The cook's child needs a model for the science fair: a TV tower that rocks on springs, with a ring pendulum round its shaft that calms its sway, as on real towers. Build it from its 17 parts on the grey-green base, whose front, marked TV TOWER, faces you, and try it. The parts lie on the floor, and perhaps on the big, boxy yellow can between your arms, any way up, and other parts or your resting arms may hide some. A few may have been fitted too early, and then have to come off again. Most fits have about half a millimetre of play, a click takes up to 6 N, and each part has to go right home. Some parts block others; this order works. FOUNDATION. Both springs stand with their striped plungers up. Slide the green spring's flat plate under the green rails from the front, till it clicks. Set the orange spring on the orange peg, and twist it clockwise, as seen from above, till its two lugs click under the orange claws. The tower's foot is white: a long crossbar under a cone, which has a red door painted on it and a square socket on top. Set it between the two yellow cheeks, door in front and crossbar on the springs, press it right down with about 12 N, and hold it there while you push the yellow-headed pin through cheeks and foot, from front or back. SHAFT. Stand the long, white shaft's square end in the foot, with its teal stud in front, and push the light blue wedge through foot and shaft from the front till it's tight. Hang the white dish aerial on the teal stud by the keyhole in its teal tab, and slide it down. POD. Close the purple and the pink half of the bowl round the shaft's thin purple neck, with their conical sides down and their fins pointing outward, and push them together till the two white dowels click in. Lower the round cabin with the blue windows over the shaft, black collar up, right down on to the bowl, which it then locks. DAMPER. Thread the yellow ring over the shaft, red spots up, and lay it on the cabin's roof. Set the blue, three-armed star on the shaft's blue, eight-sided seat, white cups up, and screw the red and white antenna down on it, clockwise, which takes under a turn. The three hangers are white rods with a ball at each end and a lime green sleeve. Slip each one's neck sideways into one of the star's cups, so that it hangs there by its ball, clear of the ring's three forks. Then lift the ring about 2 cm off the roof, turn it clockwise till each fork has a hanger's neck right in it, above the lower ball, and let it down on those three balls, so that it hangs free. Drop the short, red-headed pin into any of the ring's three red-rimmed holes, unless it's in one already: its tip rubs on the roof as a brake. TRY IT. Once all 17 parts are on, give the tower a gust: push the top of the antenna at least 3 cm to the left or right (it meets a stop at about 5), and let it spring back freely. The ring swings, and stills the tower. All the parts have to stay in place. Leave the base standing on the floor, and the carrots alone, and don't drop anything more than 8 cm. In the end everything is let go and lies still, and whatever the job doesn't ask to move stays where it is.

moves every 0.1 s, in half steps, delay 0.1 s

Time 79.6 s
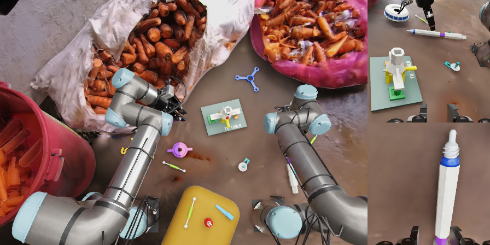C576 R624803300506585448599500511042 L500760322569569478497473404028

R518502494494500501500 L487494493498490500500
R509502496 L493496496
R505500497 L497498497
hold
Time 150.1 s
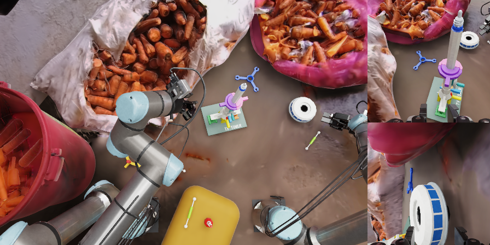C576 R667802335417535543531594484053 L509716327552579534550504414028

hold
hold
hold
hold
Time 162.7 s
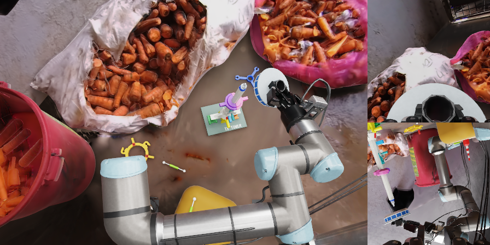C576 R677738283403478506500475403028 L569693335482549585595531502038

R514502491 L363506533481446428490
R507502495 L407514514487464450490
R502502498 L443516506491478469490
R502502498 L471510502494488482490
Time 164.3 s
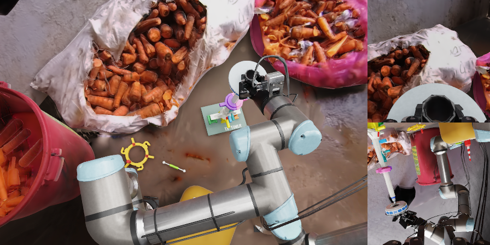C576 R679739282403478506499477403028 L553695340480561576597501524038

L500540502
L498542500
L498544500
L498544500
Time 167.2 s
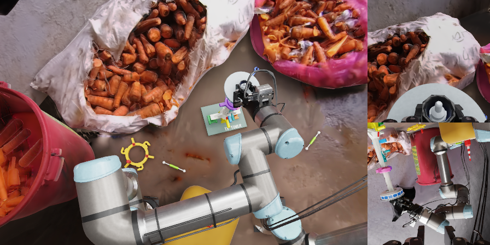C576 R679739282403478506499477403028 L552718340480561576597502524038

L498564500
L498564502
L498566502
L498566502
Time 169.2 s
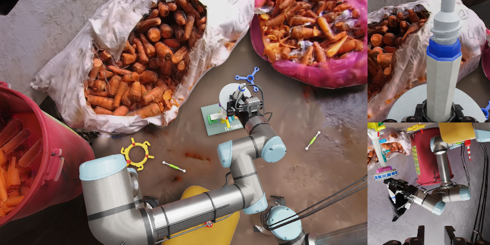C576 R679739282403478506499477403028 L551743340480561577597501524038

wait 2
L500502500500500500516
L500502500500500500516
L500502500500500500516
L500502500500500500516
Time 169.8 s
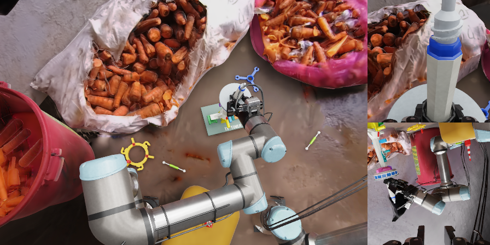C576 R679739282403478506499477403028 L551743340480561577597501524038

R481514522497506493500 L505484477500500500516
R459530544493512486500 L513462454
R427556580489522475500 L500450416495496495500
R400578607485530466500 L486442388492490492500
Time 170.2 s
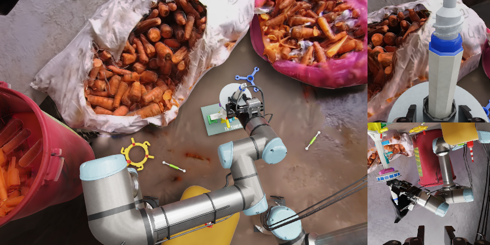C576 R676741285402481510495475403028 L552741336480561576597502524054

R379594628483534457500 L444466366484478488500
R367604642482538453500 L405490356478466487500
R362608649480540450500 L370530368478452489500
R359608651480542450500 L346564381479442493500
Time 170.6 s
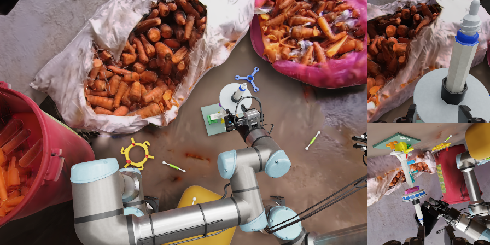C576 R662753301403501524477470407028 L545738321475568569594500534054

R367604644482540453500 L337598404485434503500
R392578615486532464500 L374584433491448504500
R405570604489528467500 L377600446494444509500
R415554587492524474500 L411572466496460507500
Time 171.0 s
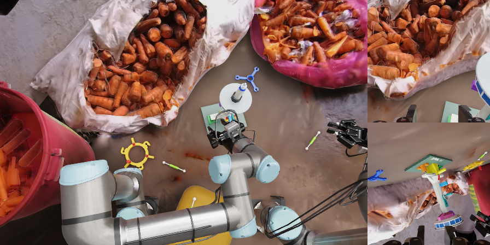C576 R648765317410521537458470415028 L528749310460571557583503555054

R419554584492524474500 L404592462496450509472
R423548577491522475500 L430570472496462507472
R420554580490522473500 L414592464496450509472
R421550577491522475500 L434570473498462508490
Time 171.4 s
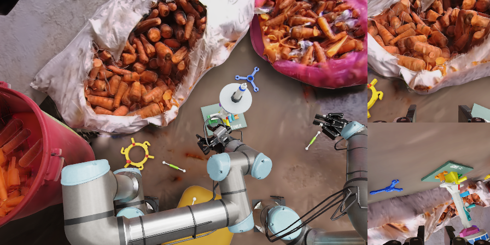C576 R639772326416532544447472420028 L517759306447571547571507570044

R410562588488526471500 L414590464494448507482
R418554580490524473500 L432568472495458505500
R402570599487530466500 L412588464492444506500
R385584618484536462500 L393602457491438502500
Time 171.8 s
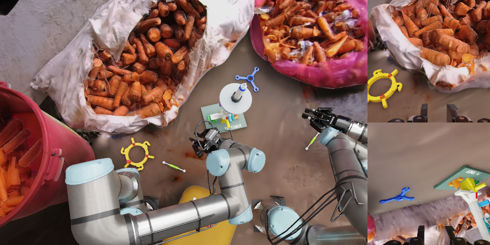C576 R631778335424543548439475425028 L508769302437570534556510582026

R371596637483540455500 L372620451490428500500
R360604649482544451500 L357634443495430495500
R356608656482546451500 L348642439498436489500
R359604655484546451500 L349644435507452485500
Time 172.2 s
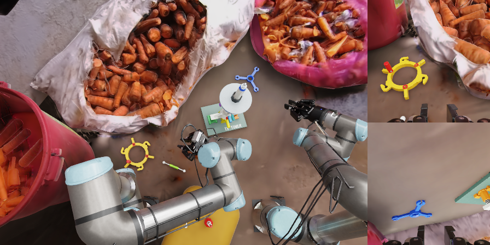C576 R615791351442561554424483437028 L492784296431571513531513594026

R362602649484544451500 L351644432517466481500
R381588627487538458500 L372624438520480482500
R400574607489532465500 L393606447522490482500
R430550572493522476500 L426572465517496487500
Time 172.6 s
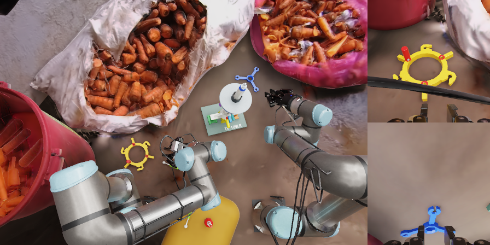C576 R600802368464574557412495452028 L475800288434575508519506598026

R457532544495514485500 L455544480512498492500
R476518523498508491500 L476524490507500495500
R488510510 L491510496
R495506505 L496504499
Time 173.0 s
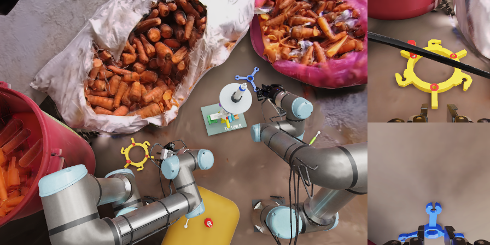C576 R595806373473577558409500458028 L470806286437576511518500598026

R498504502
hold
hold
hold
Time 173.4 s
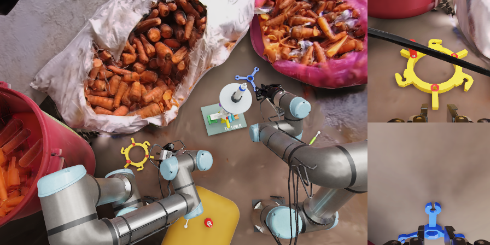C576 R595806374473577558409500458028 L470806286437577512518500598026

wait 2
L487516501
L474534504
L462548506
L454558506
L456554506
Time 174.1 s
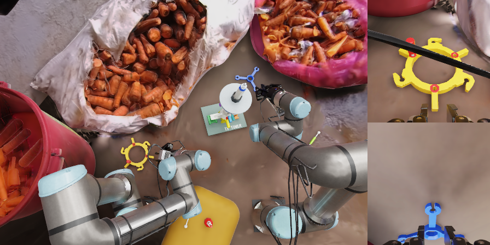C576 R595806374473577558409500458028 L467810286437577512518499598026

L459550507
L470536506
L479524503
L487514501500500500474
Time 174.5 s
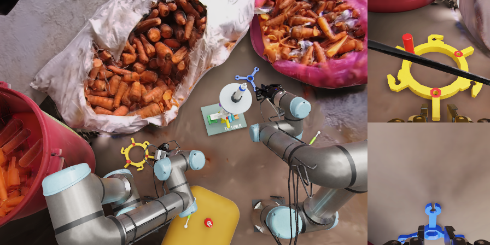C576 R595806374473577558409500458028 L463815287437577512518499598026

L492506500500500500474
L494504499500500500474
L496502499
L498502500500500500485
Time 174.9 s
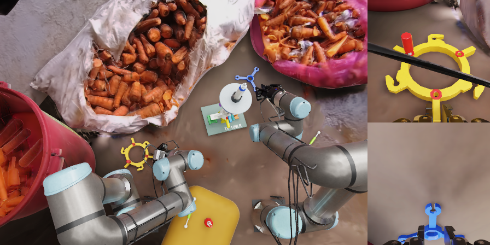C576 R595806374473577558409500458028 L462816287437577512519499598010

L498500500500500500491
L498500498500500500491
L498500498500500500491
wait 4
L519476496
L537452492
L559422493496498501491
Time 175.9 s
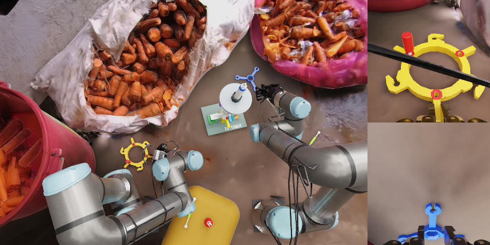C576 R595806374473577558409500458028 L462815287437577512519499598010

L575400494493496503491
L587376507486490507491
L594358519479486510491
L598338537475488513491
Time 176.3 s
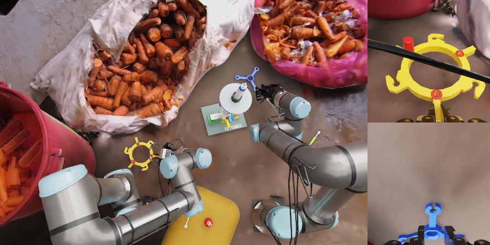C576 R595806374473577558409500458028 L472802287436576508516503599010

L600324549472490514491
L601314560476504515491
L602308566482518514491
L604306565487532511491
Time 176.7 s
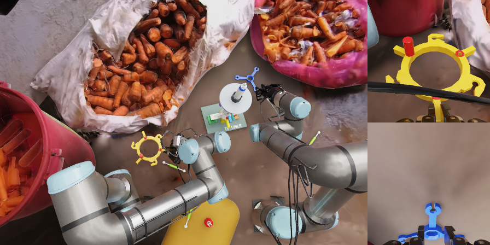C576 R595806374473577558409500458028 L484782293431572499514515598010

L607306563492544508491
L612306556491548502491
L618306551488550497491
L616306549486548491491
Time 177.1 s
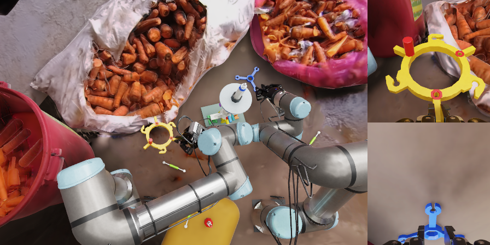C576 R595806374473577558409500458028 L497759301430571509530519593010

L617306547483546486491
L612304548486546480491
L609304551489548475491
L611304554496558470491
